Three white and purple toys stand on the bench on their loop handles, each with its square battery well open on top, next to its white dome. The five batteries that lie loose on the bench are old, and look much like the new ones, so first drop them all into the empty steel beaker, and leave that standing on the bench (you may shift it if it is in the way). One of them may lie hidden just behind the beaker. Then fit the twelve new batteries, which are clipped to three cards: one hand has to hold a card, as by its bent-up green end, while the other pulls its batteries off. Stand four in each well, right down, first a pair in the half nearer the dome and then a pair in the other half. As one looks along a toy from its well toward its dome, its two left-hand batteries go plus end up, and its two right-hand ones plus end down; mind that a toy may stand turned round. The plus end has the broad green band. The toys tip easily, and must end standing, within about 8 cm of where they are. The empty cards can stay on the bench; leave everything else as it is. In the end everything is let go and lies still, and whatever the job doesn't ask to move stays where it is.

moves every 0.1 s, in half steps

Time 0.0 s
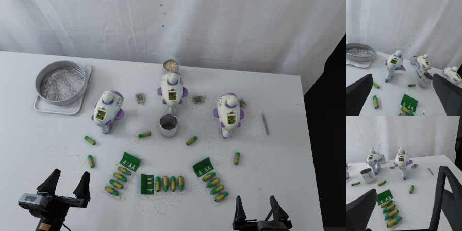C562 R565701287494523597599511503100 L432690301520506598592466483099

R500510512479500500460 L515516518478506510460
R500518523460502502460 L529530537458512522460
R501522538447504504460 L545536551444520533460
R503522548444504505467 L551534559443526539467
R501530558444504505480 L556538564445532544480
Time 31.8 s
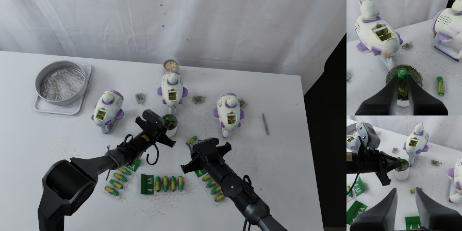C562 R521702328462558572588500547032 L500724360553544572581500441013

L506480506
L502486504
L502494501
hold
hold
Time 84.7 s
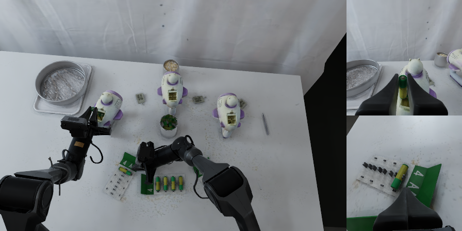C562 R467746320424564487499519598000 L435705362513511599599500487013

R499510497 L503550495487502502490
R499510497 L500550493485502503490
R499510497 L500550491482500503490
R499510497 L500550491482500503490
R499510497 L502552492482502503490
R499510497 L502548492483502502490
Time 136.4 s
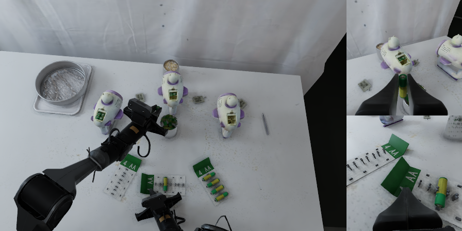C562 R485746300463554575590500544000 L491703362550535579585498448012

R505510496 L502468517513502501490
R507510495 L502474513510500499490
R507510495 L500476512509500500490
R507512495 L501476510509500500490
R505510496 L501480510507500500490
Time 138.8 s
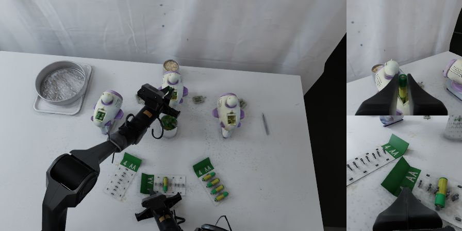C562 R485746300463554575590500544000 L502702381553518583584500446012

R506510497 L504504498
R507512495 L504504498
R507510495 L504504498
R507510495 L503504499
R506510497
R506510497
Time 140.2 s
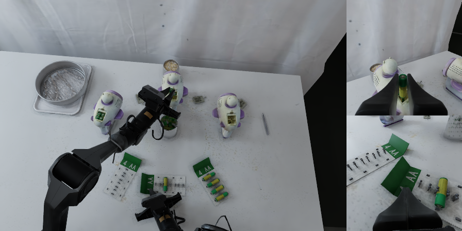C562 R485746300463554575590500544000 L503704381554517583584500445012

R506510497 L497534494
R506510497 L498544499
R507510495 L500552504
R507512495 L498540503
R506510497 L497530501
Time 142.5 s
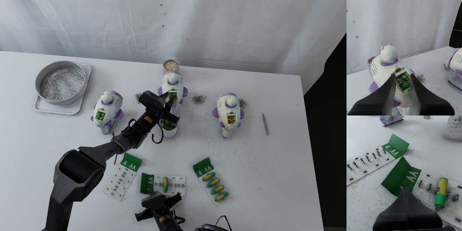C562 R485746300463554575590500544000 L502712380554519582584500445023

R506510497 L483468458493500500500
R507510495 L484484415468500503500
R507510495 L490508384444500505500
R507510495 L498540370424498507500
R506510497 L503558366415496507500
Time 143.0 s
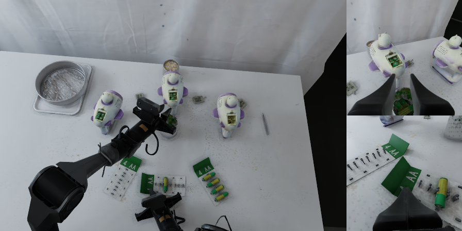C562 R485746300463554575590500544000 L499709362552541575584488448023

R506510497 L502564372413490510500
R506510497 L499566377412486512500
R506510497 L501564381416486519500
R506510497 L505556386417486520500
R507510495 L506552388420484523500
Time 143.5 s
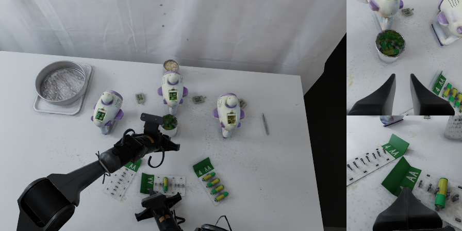C562 R485746300463554575590500545000 L498720338539581543591473468023

R507510495 L506554388421482529500
R507512495 L505566387422484536500
R506510497 L501572385423484541500
R506510497 L500576392430488545500
R506510497 L499578398435490546500
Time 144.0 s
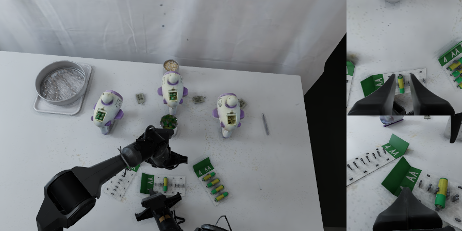C562 R485746300463554575590500545000 L499733318513599501599487490023

R506510497 L498576423452492535500
R507510495 L498574448466494527500
R507512495 L498562471482498515500
R507510495 L500550484491500508500
R506510497 L502530488494500503500
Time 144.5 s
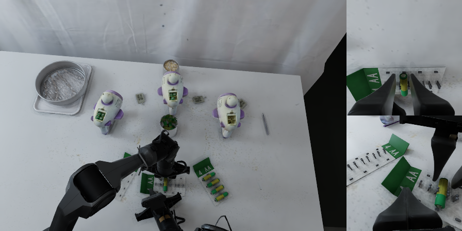C562 R485746300463554575590500545000 L498745311500599485600499494023

R506510497 L502516488
R506510497 L501510489
R507512495 L500508488
R507512495 L500508488
R507510495 L500508488
R507510495 L499508490
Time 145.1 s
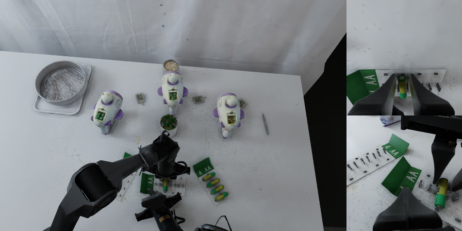C562 R485746300463554575590500545000 L499746310500599484600499494023

R506510497 L500504493
R506510497 L500502496
R506510497
R507512495
R507512495
R507512495
R507510495 L498500499499500502478
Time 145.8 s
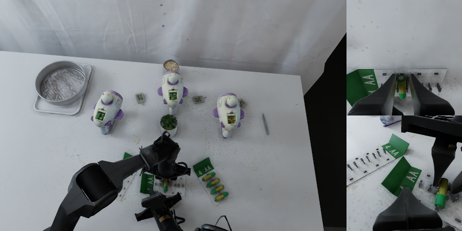C562 R485746300463554575590500545000 L499747310500599483600499494018

R507510495 L498500499499500502478
R506510497 L498500499499500502488
R506510497 L498500499499500502489
R507510495 L498500499499500502489
R507512495 L500478500
R507510495 L500456500
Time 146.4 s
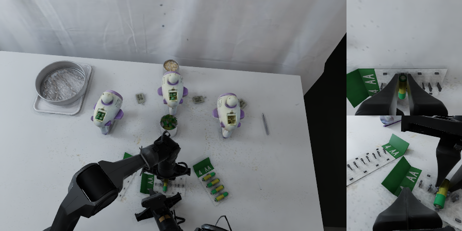C562 R485746300463554575590500545000 L499746309499598482600500494013

R506510497 L496428519516502488490
R506510497 L496406539531504474490
R506510497 L495402566550510462490
R507510495 L496414588562514457490
R507510495 L493424602568516458490
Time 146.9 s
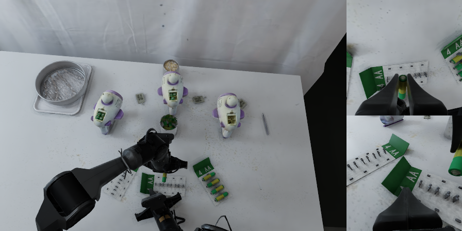C562 R485746300463554575590500545000 L498731317517598504598483487013

R506510497 L492428603571518460490
R506510497 L493428602575520465490
R507512495 L493426602578520469490
R507512495 L494424603581518475490
R507510495 L492420603584518479490
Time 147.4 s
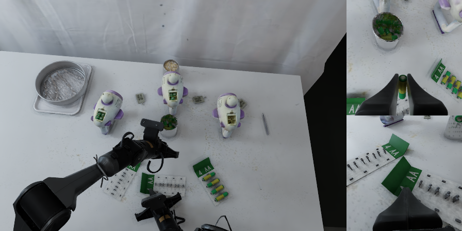C562 R485746300463554575590500545000 L497720335540581543589475463013

R507510495 L491416605584516481490
R506510497 L488410606587516485490
R506510497 L488406606583510488490
R507510495 L487406603579508490490
R507512495 L487420587566502494490
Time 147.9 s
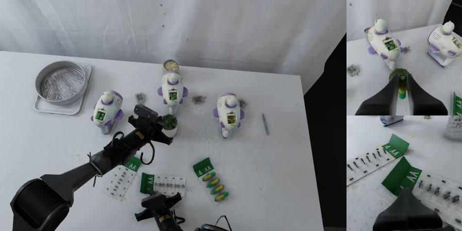C562 R485746300463554575590500545000 L496707355551547572584492446013

R507510495 L486430573552500493490
R506510497 L492448546534500497490
R506510497 L495458529521500496490
R507512495 L499466518515500495490
R507510495 L499470513512500495490
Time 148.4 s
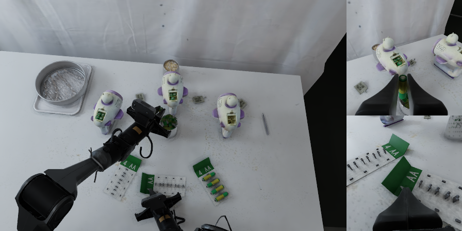C562 R485746300463554575590500545000 L494703361552536577583499445013

R509512496 L498470512512500495490
R507510495 L498470512512498495490
R506510497 L499474511509498496490
R506510497 L500482504506500497490
R506510497 L498490503
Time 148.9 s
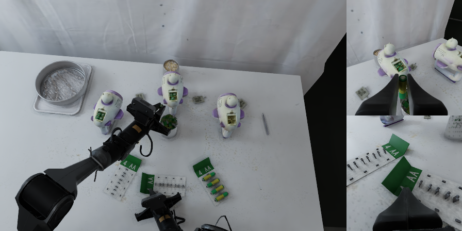C562 R485746300463554575590500545000 L495700362552532579583501445012

R507510495 L497494501
R507510495
R507512495
R506510497
R503482499498500496522 L517492519504500498490
R498452503498500496522 L533486542507502495490
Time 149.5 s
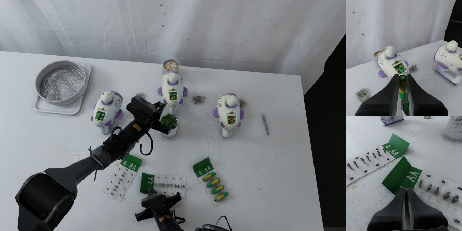C562 R486746300463556574589499545014 L495699364553530580583500445012

R520428505484504507514 L549480563514504492490
R540404511478510522500 L558480572516504488490
R569400521469524538500 L555492568515504490490
R586408526464534546500 L549502563511504493490
R593424523459540548500 L534522540505502496490
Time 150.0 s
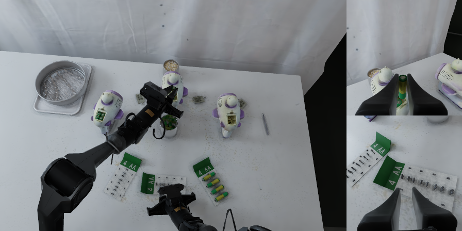C562 R499737298463573558592523530021 L506696378556518581582500443012

R592432520457542547500 L523538525
R589438521458546541500 L512538511
R589442521459550536500 L507532504
R585448521463550529500 L504520500
R560456520477540519500 L504512500
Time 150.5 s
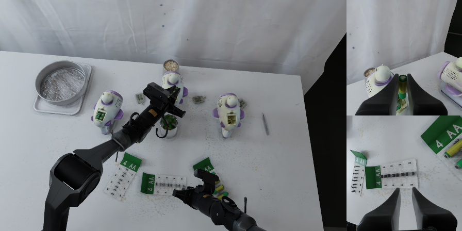C562 R517733296462584537587546485021 L508700381557517581582500443012

R565458523476542514500 L504510500
R575456529473548510500 L503512499
R585452533467556509500 L503512499
R591456531465558501500 L503510499
R595462531465558494500 L503508499
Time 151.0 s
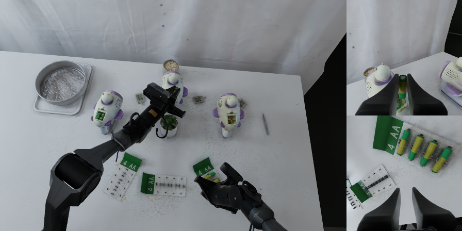C562 R535731294471594516574533441021 L508701381556517581582500443012

R597472532463556488500 L500506500
R599486529462556485500
R584510527466546483500
R569532528470536483500
R541544533488522489500
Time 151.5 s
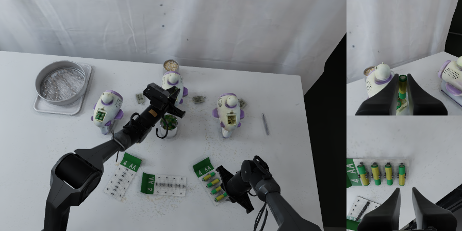C562 R551735293483598487553498415021 L508702381556517581582499443012

R522548538506512494500
R508526542517506498500
R505508544522504499500
R505496544523504500500
R503492539521504500500
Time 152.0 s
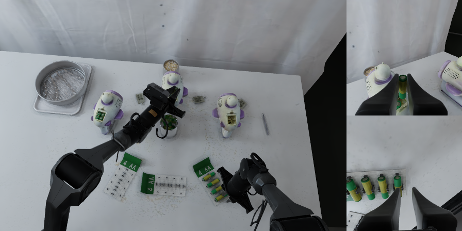C562 R553740293485597483551493414021 L508702381556517581582499443012

R503492539521502500500
R503492539521502500500
R502492533519502499500
R501492526513502501500
R500494516509502500500
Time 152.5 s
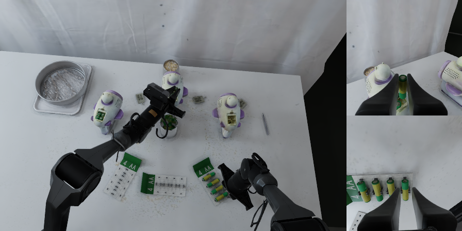C562 R553740297485598491550499413021 L508702381556517581582500443012

R500496507
R500498504
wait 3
L501508498499502502490
L502516497
L504522493499504502490
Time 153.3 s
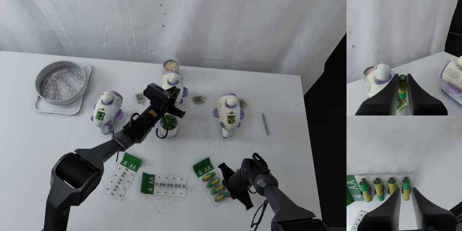C562 R553740298485598492550500413021 L508702381556517581582500443012

L503526490
L502530492
L503530495
L500536500
L497548505499498502490
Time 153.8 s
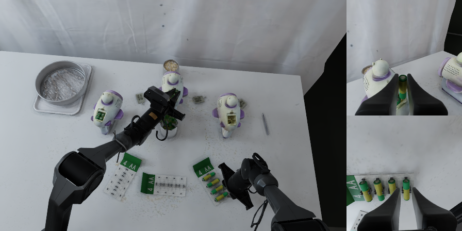C562 R553740298485598492550500413021 L508705381557515581581500442013

L496548502
L497544501493500505490
L497546498490500506490
L497546498489500507490
L498546496489500507490
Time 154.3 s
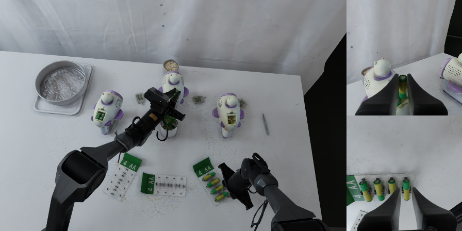C562 R553740298485598492550500413021 L508707381557513581582500442013

L498540496489500507490
L498526496493500505490
hold
L501490498
L501490498
L500490500
L500492500
L500492500
L500492500
L500494500
L502494501
L502494501
L502496501
L500496500501500498514
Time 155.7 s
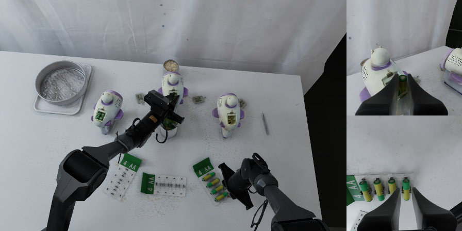C562 R553740298485598492550500413021 L507712380557519580582500442014

L500496500501500498510
L500496500501500498507
hold
hold
hold
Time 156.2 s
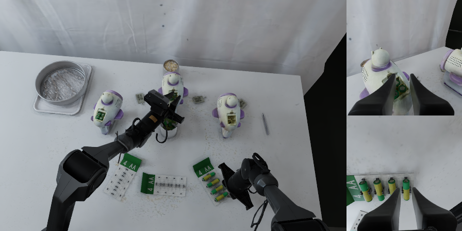C562 R553740297485598492550500413021 L507711381557518580582500442022

L494486483499502502500
L486470464
L503482426490516506500
L523502396481526510500
L546532372470538515500
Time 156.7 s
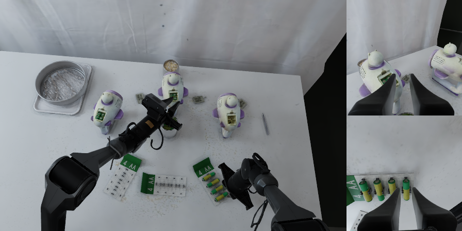C562 R553740297485598492550500413021 L508707369563522574576499435022

L559554361467544522500
L562566360467544530500
L561572362469544533500
L559576365475542536500
L556578371477538540500
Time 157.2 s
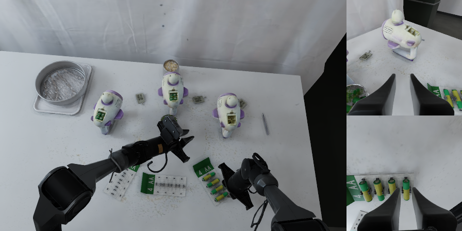C562 R553740297485598492550500413021 L521717340576547544552495415022

L553582378483534541500
L550584388489532540500
L543580412495526534500
L536580429497520530500
L521576459498510524500
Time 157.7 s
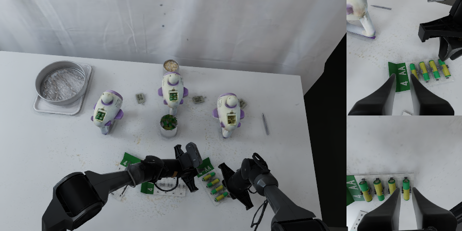C562 R553740297485598492550500413021 L531732317571567522532498405022

L513568482499504518500
L504546500503500511500
L500524507503498506500
L501510510504498505500
L500508509
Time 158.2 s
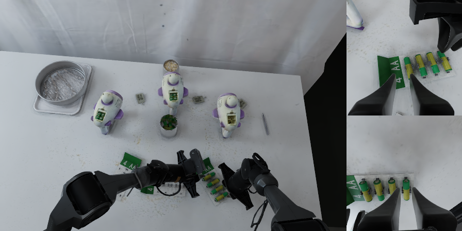C562 R553740298485598492550500413021 L532739314568570520530498405022

L500508509
L500508509
L500506507
L500504504
hold
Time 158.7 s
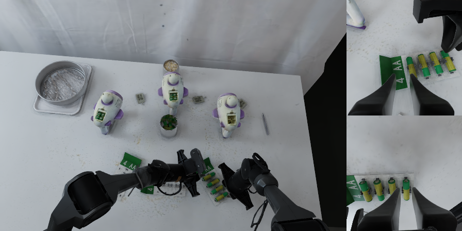C562 R553740298485598492550500413021 L531739316567571522531500405022

hold
hold
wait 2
R498512499 L502512501500500500478
R498524496 L503526502500500500478
R498532496 L503532502503500499492
